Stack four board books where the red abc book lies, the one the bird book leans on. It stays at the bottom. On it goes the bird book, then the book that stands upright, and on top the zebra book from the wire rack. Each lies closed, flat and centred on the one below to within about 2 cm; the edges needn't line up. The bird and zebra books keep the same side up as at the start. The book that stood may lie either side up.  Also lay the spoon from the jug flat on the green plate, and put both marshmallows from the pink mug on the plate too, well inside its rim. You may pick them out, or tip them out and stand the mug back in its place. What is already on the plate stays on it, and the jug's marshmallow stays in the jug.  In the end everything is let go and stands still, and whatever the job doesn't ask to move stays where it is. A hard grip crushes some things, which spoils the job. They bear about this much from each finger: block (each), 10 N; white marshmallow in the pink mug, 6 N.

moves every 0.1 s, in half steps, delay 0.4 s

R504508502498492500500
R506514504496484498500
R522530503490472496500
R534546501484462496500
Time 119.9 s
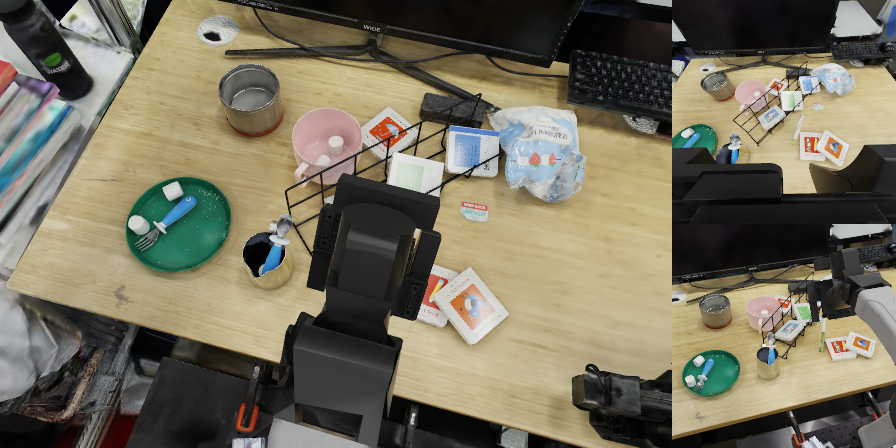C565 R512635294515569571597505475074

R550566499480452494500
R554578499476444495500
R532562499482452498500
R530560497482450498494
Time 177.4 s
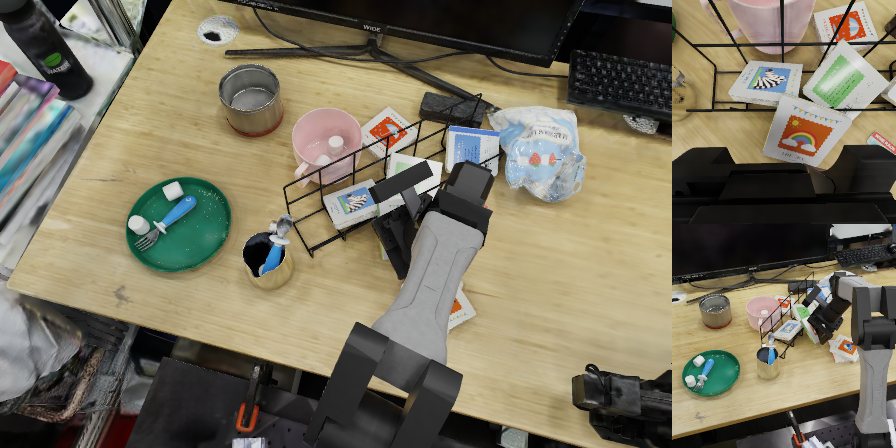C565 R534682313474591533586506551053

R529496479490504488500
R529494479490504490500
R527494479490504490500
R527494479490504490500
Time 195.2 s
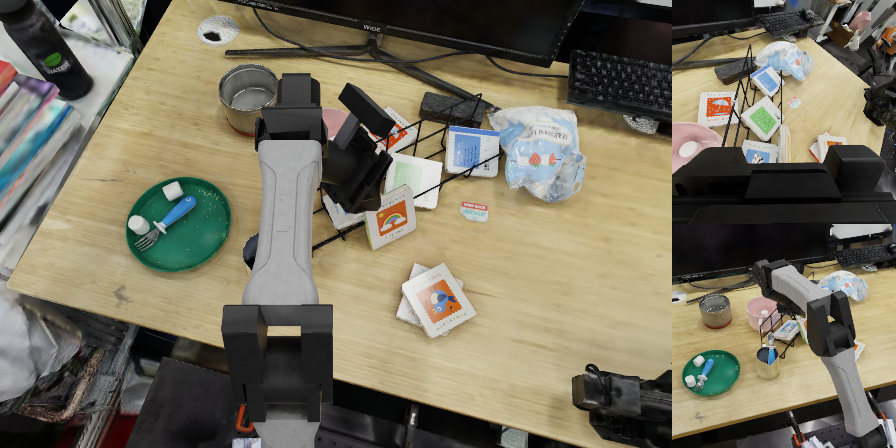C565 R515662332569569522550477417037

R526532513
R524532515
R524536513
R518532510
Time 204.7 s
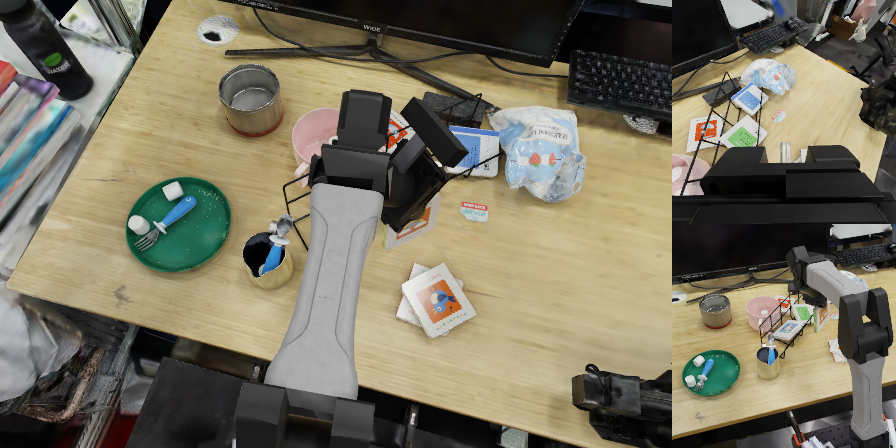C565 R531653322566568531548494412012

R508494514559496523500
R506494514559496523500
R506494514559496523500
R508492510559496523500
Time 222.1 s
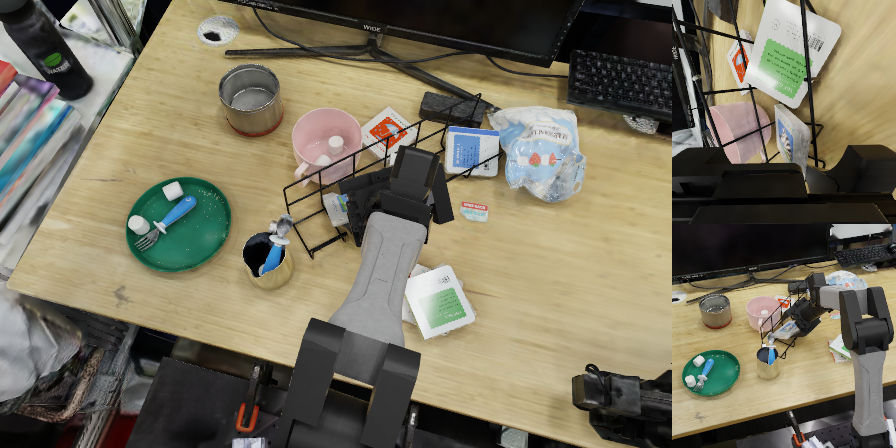C565 R500672337476577559524564427058

R502490498506500498494
R502492498506500496495
R502488500506500496494
R502486500504500496495
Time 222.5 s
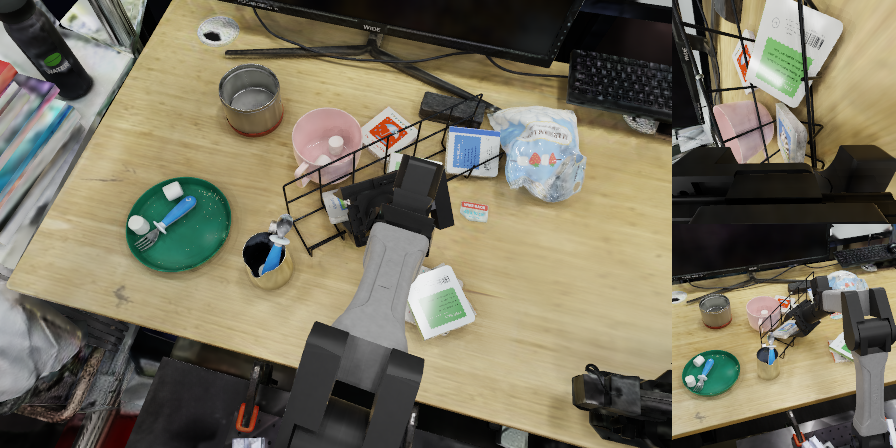C565 R500672337474573563523568430050

R504486500504502496494
R504480504506500496494
R502484502504500498494
R502480504504500498495
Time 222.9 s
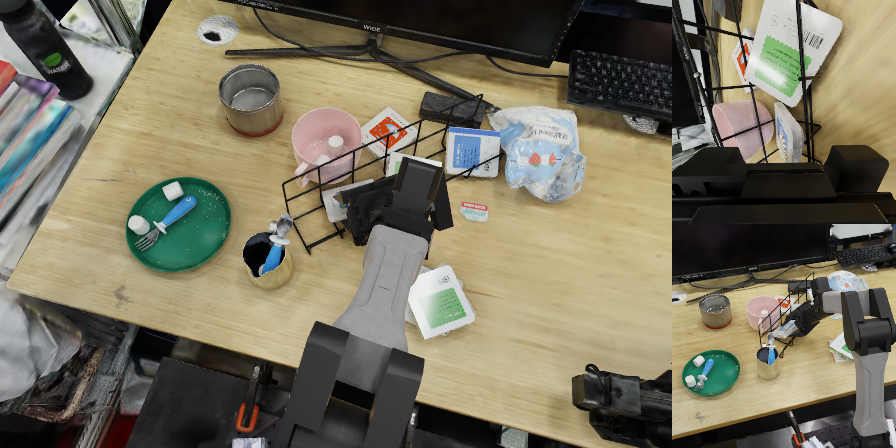C565 R500673336473573563522568431036

R502478504
R502482504
R500482504
R500482504
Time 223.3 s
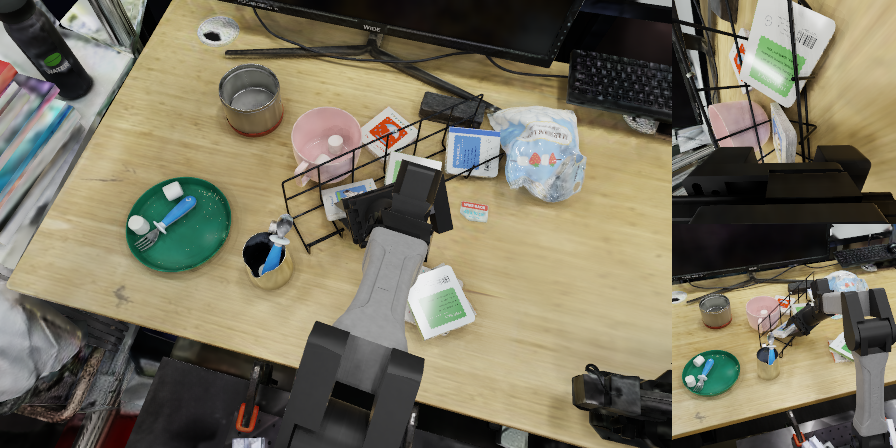C565 R500674336474573563523568430025

R500482504
R500484504
R500488502
R500496504
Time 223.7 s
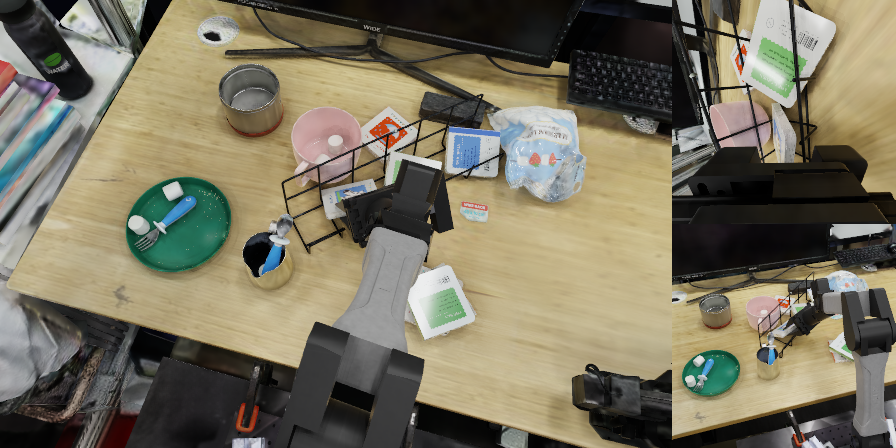C565 R500674336474573563523568431021

R498500504
R498504506
R496508508
R496508506
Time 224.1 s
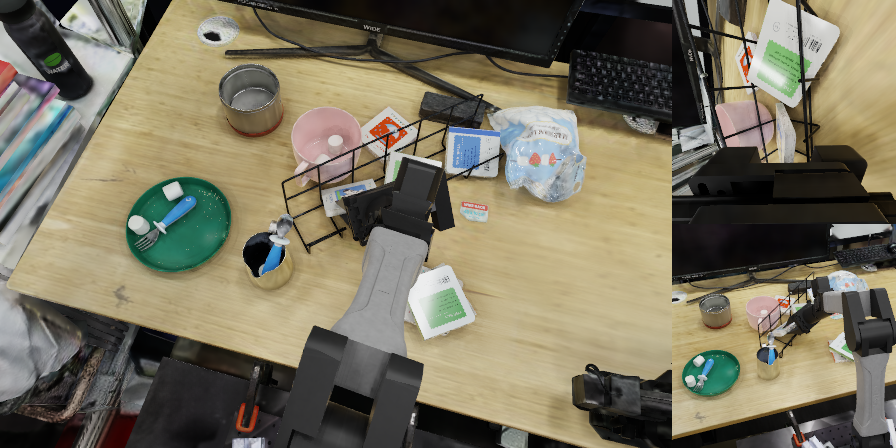C565 R500672336475572564523569432021

R498510504
R500512504
R500512504
R498512504
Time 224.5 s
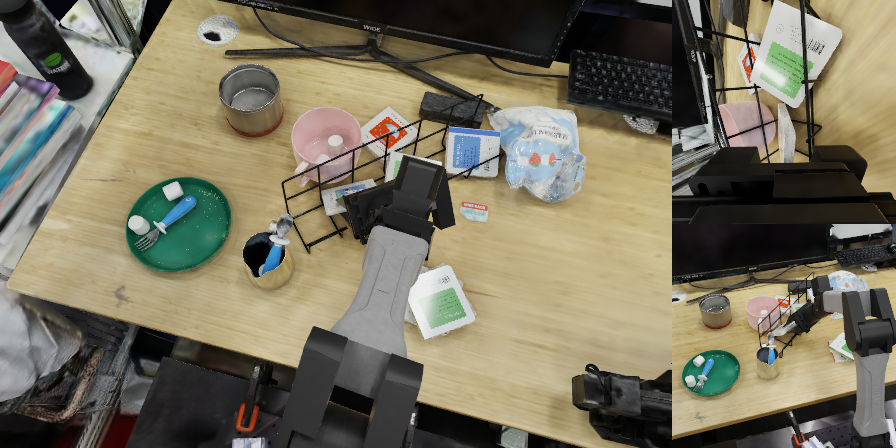C565 R500671337475572565523570432021

R500512502
R500514502
R500514502
R500514500
R500514500
R500514500
R500512500
R500510500
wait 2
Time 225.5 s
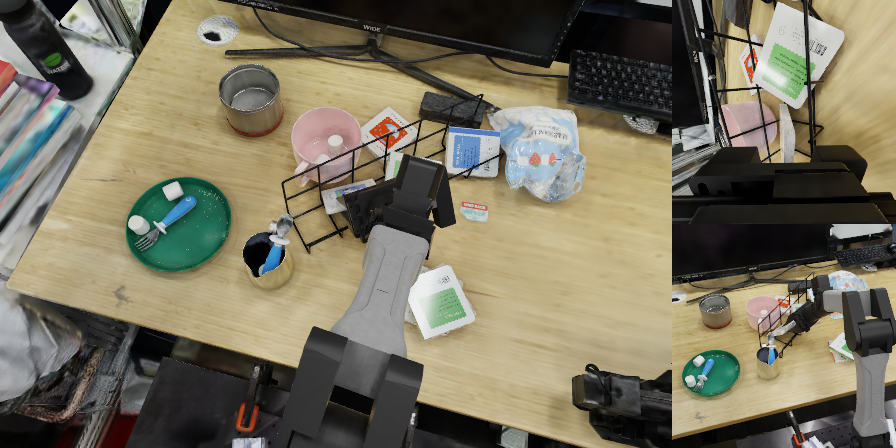C565 R500671337475572565523570432021

hold
hold
R500500502502500500495
R500500502502500500495
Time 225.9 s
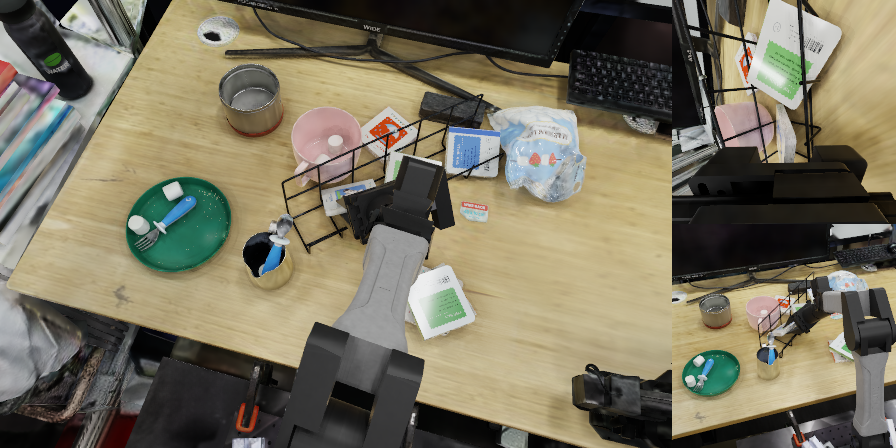C565 R500673337475572564523569431021

R500500502502500500494
R500500500500500500495
R498502498500500500495
R498502498498500500495
R498504496498500500495
R498504494498500500495
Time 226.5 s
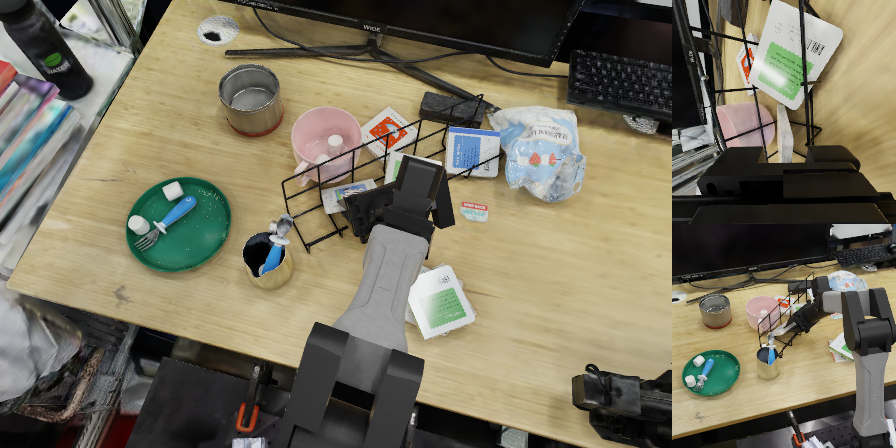C565 R500672337475572565523570432014

R498504494498500500507
R500504494
R498504494
R500504494
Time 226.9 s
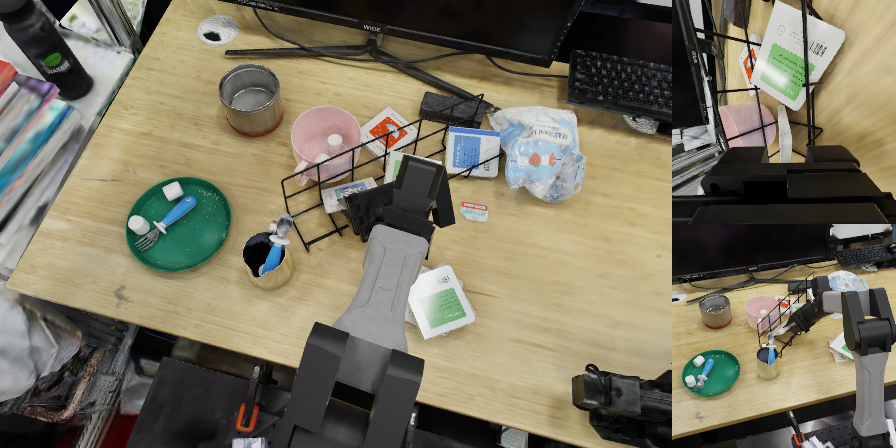C565 R500672338475571566523570433012

R500504494
R498504494
R500504494
R500504494
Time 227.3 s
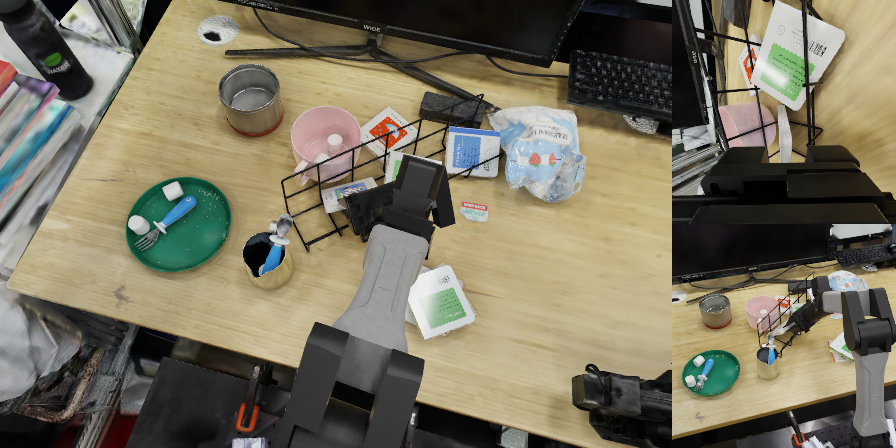C565 R500672338475571566523570433012

R500504496
R498504496
R498504496
R498504496
R500504496
R500502494
R498500494
R500496492
R500490490
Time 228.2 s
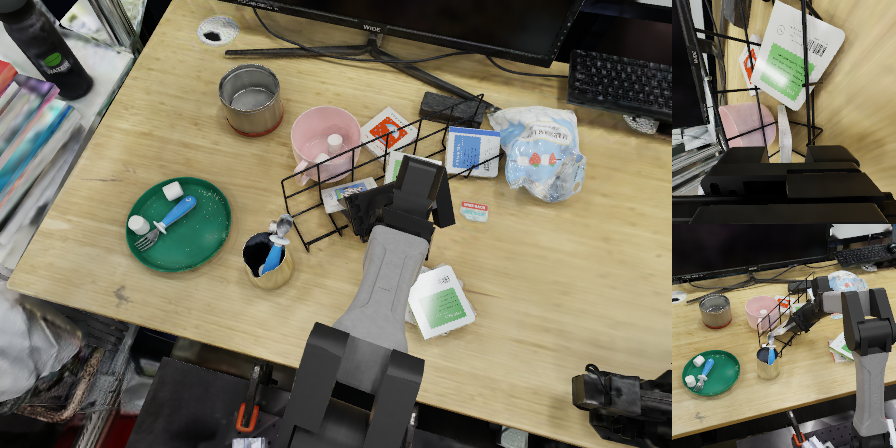C565 R500672338475571566523571433012

R502484486
R502476482
R505466474
R505458470
R507450464
R511442464
R513430466
R513418470
R513398478508498498500
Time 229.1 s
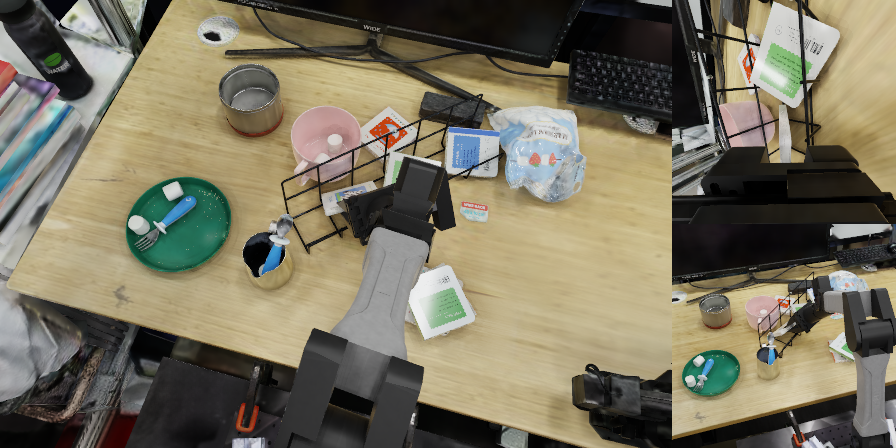C565 R500671336475572565523570432012

R512380486512498498500
R512370496514498498500
R514366502518496496500
R512382504518496496500
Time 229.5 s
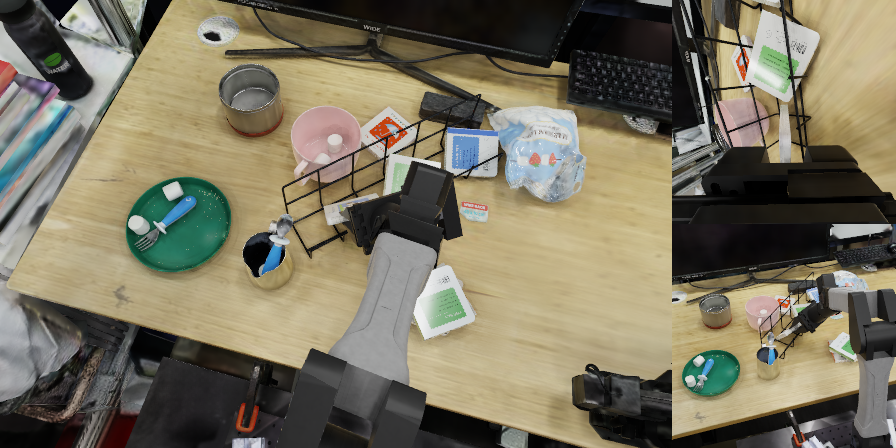C565 R501668330475575561522566428011

R508402502516496498500
R504422502516496498500
R504432506516498498500
R504432508518498498500
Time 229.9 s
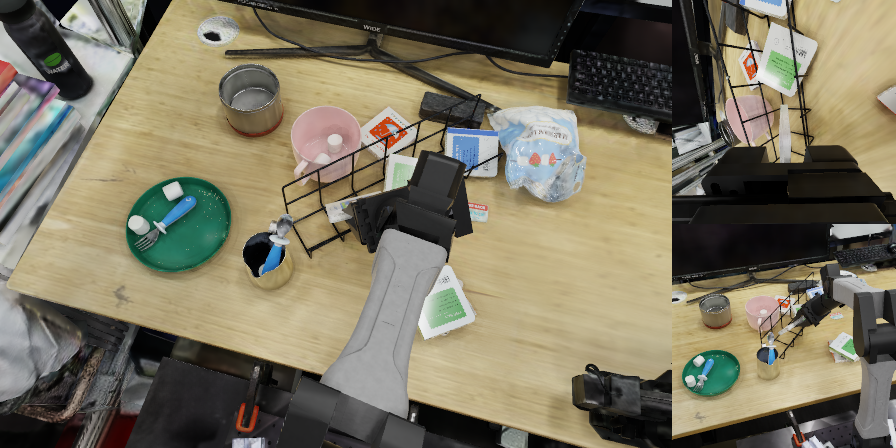C565 R503658327475576560522564427011

R506430512520498499500
R506430512520498499500
R506430512520498499500
R506434514518498498500
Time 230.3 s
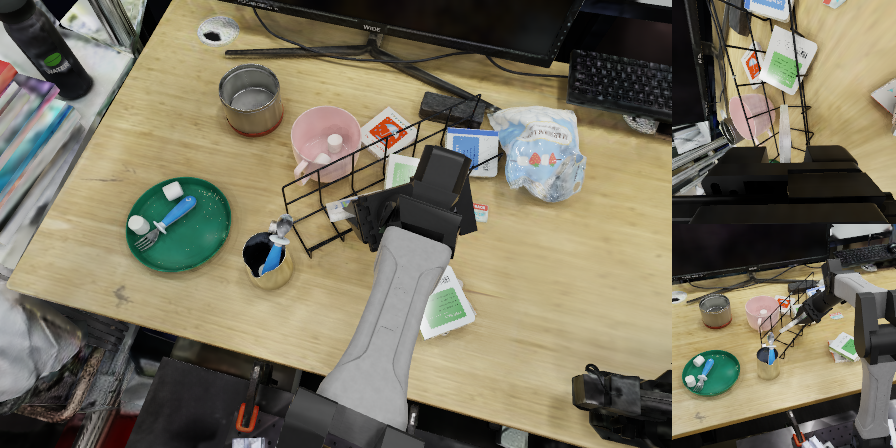C565 R503656326475577558522563426011

R502450512516496498500
R498476508508496500500
R496500502
R498512502
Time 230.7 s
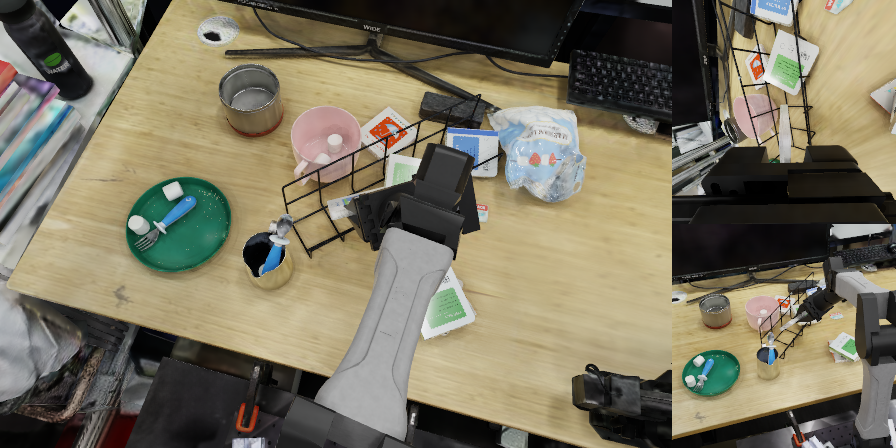C565 R503652326476575561522565428011

R500512502
R500512502
R500512502
R500512502
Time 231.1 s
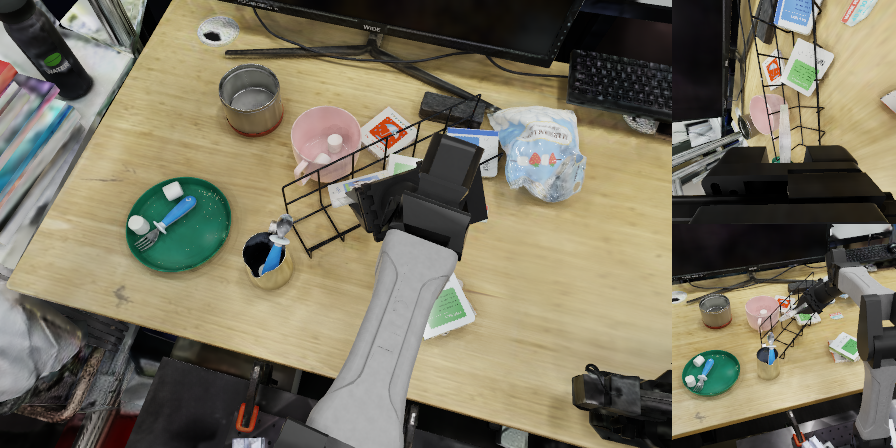C565 R503646328475572565524570432011

R500512502
R500512502
R500510502
R500510502
R500508502
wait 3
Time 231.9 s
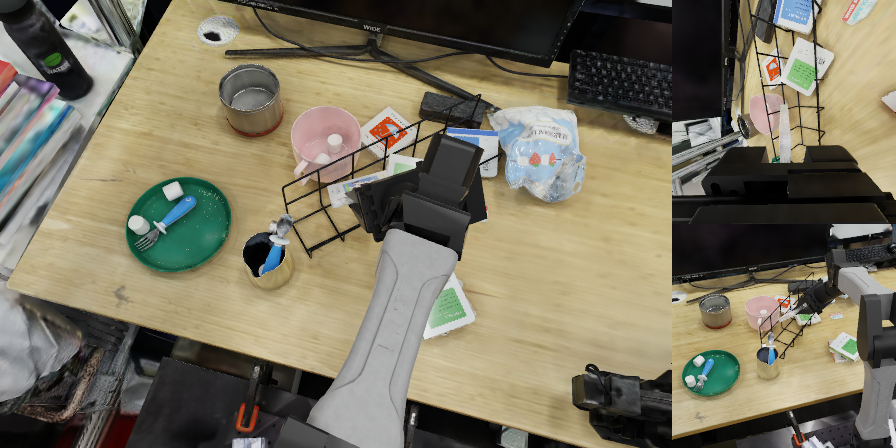C565 R503646328475572565524570432011

hold
R506486494506500500500
R510474486512500500500
R527464465520502501500
R543454445526506501500
R537454451524504499500
R541448453530504497500
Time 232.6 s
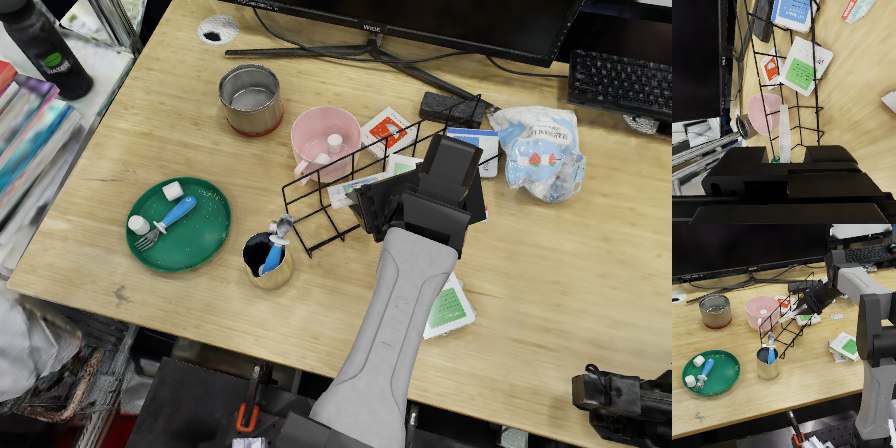C565 R504647328474572564523569432011

R539456453534502497500
R537468443530502499500
R550484439530506499500
R551494443532506497500
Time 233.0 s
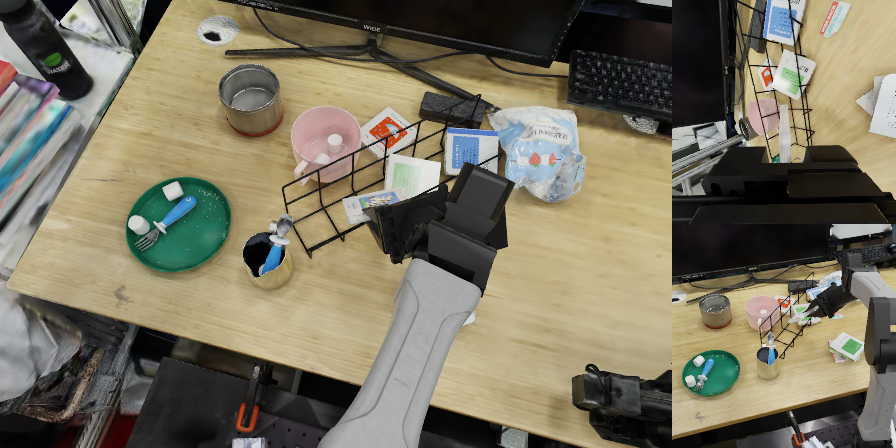C565 R510645321476569569518573434011

R543502447530504497500
R539514453528502497500
R537520457528502495500
R535530457526502495500
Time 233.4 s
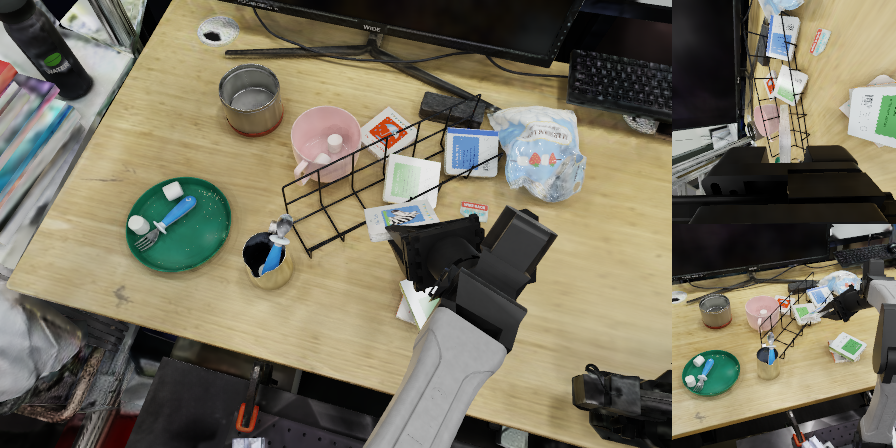C565 R518644312479561576513579440011

R527518467524500493500
R527516469524500493500
R525518471522500491500
R523528469518502494500
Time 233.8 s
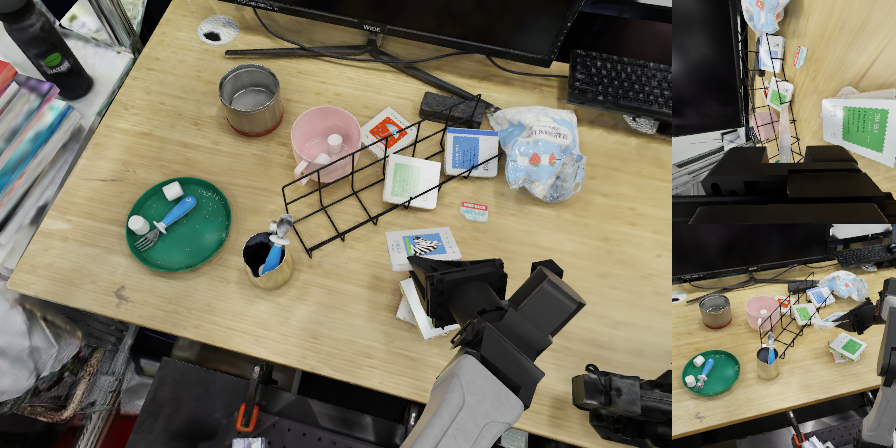C565 R526651304481555581507583445011

R517526474514500496500
R510526482512500496500
R506528486510498496500
R502530486508500498500
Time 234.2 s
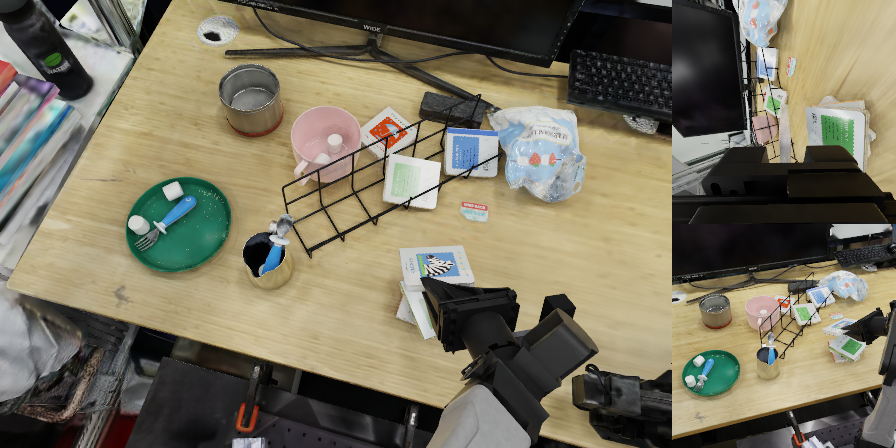C565 R531656298484550585505587451011

R502528488506500498500
R500522490506500498500
R498520492
R498522492
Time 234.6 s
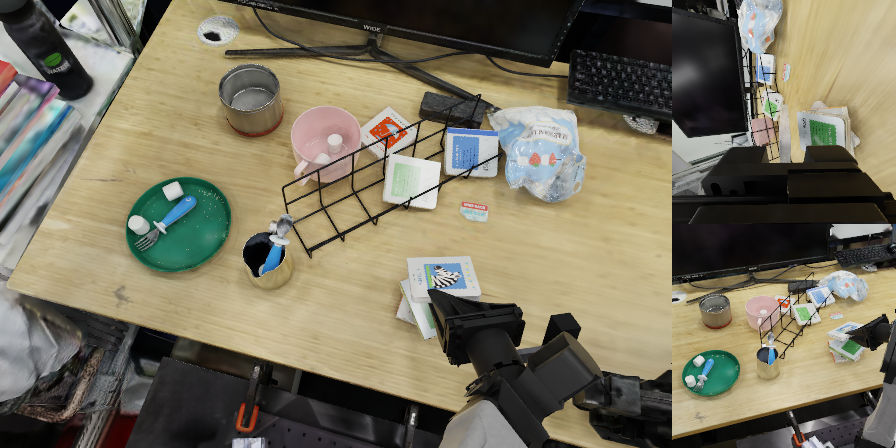C565 R534659296485547587505588453011

R496524492502500500500
R496522492
R494518492
R492516492
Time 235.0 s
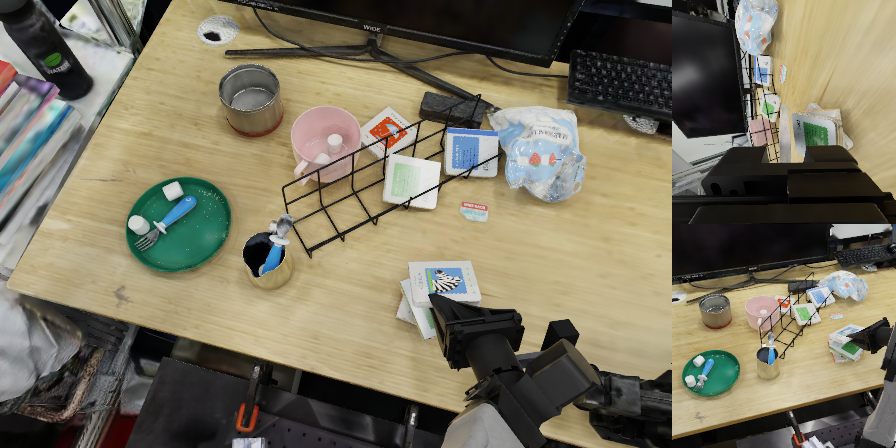C565 R535662295486546588505589454011

R492514492
R494512492
R494510492
R494510492
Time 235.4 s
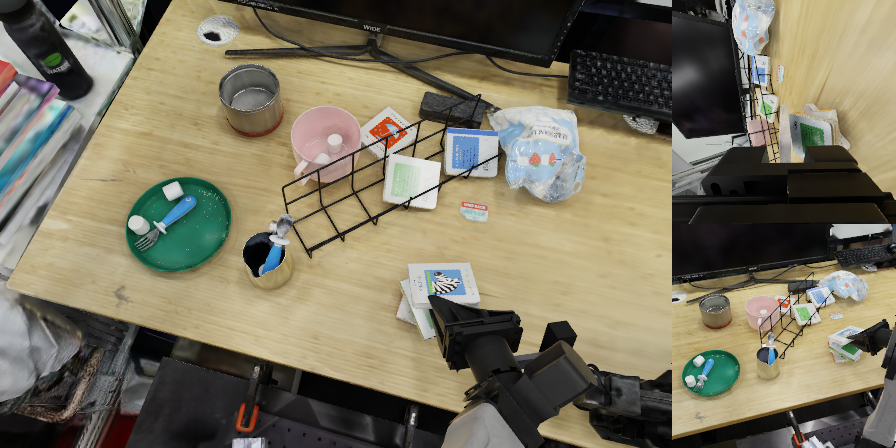C565 R535664295486546588504589454011

R494510492
R496508494
hold
hold
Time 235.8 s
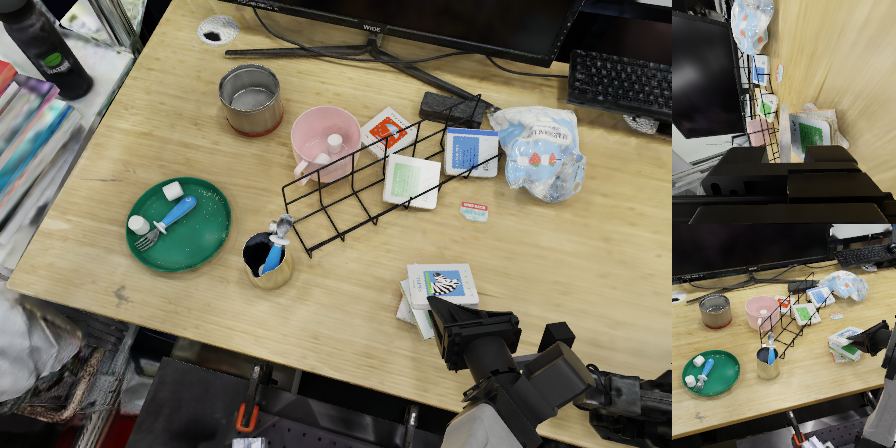C565 R534664295486546588504589454011

hold
hold
hold
R500500500500500500540
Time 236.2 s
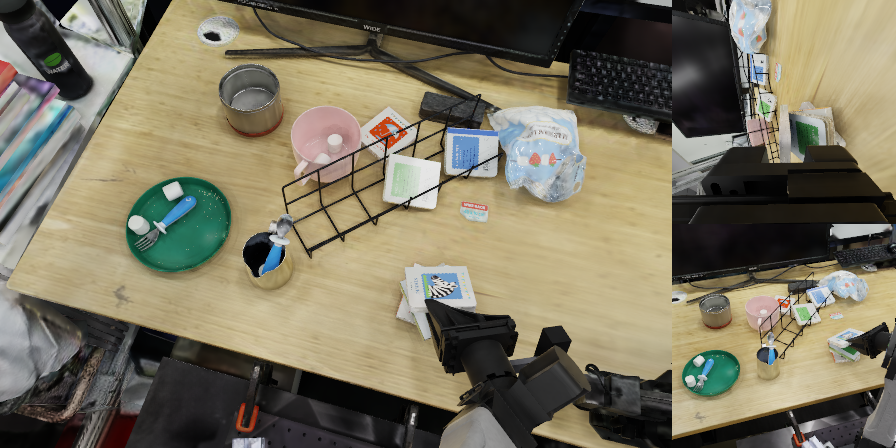C565 R534666294486545588504589455011

R500500500500500500540
R500500500500500502536
R500500500500500502514
R500500500
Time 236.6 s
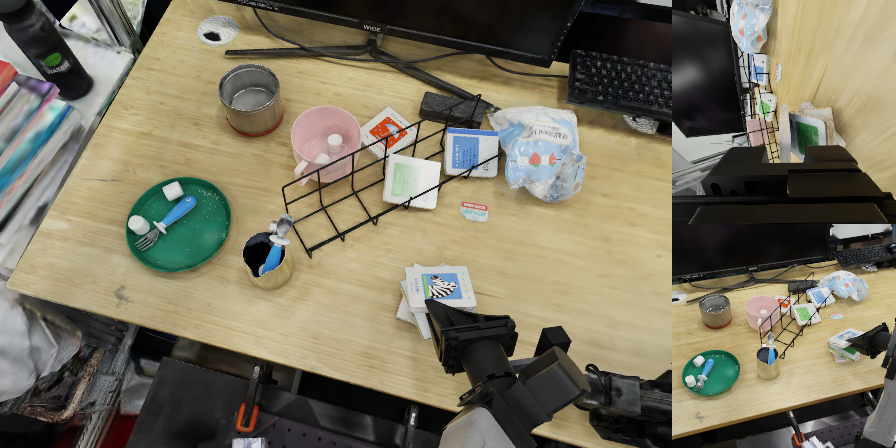C565 R534666294486545588505589455017

hold
hold
hold
hold
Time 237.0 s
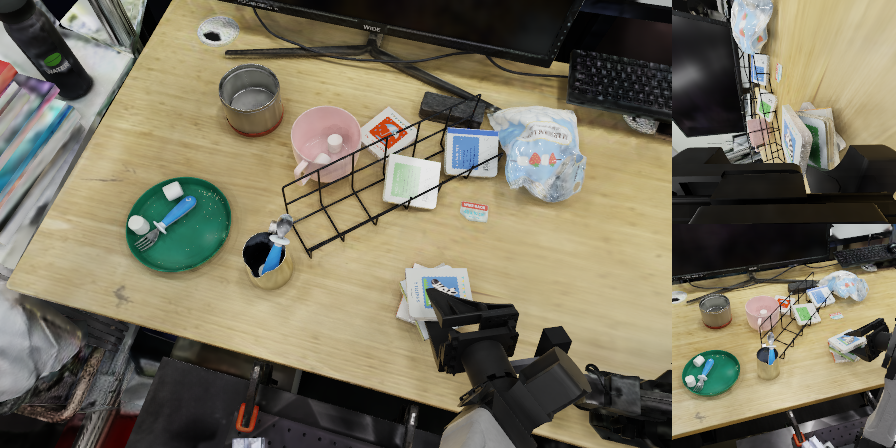C565 R534665294486545588505589455058

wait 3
R496496488
R495492476500498500500
R495486458
R493482442
R493462442500498492500
R491446448502500484500
R468446481505498468500
R446454511509498458500
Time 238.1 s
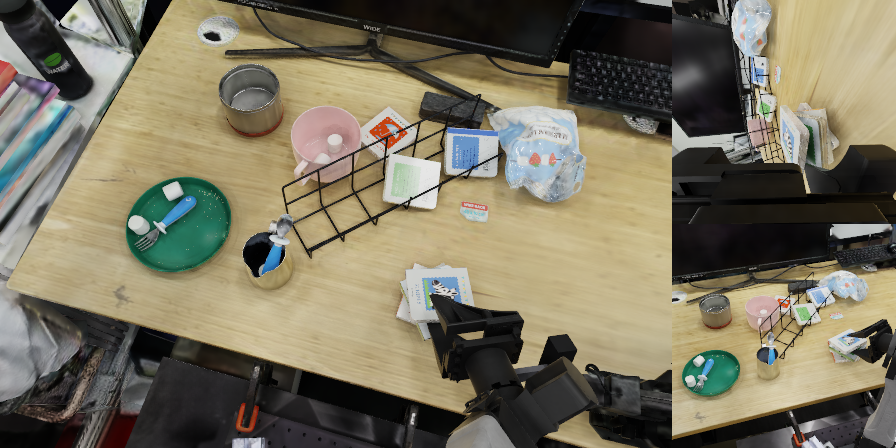C565 R535665291486544589504590456058

R427474526507498454500
R427484540507500450500
R443484545509506448500
R453482545511510446500
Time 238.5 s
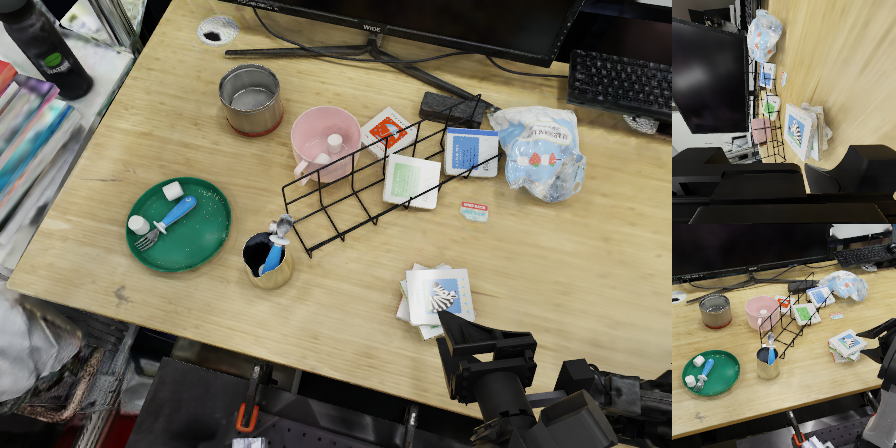C565 R535659284491542590512590459058

R459480545511512444500
R459480545513512444500
R461480545513514444500
R461480543513516446500
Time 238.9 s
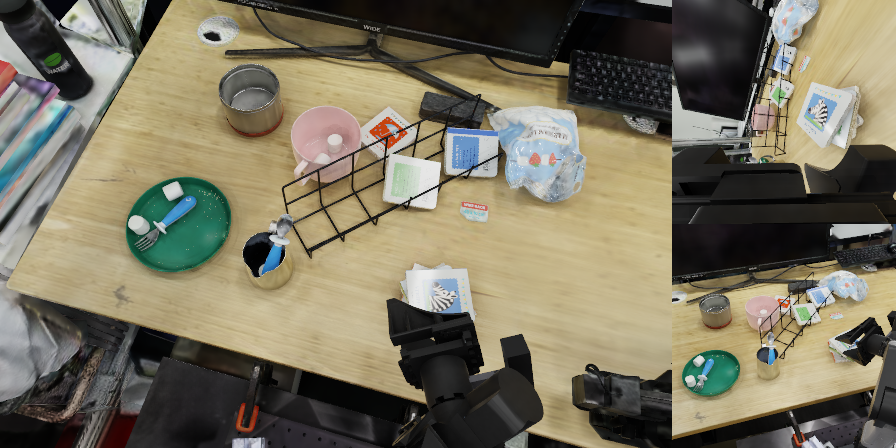C565 R519658289493540591534587464058

R463482543513516446500
R465484541513516444500
R465484541513516444500
R465480539515516444500
